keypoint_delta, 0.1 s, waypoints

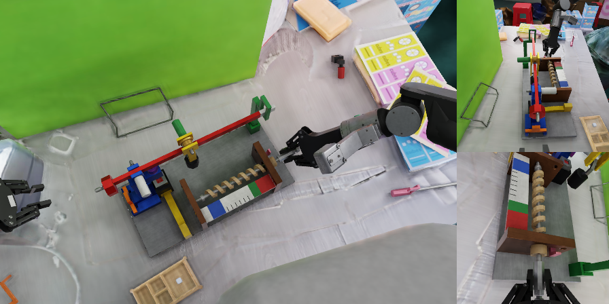R 129 858 299, -76 65 -7, -42 -41 81, 14. L -326 695 166, 70 61 37, 47 0 -88, 25. Camera 928, 0 94 34, 100 0 0

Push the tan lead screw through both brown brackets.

R497500499494494510506506487 L499500500503500496499500504
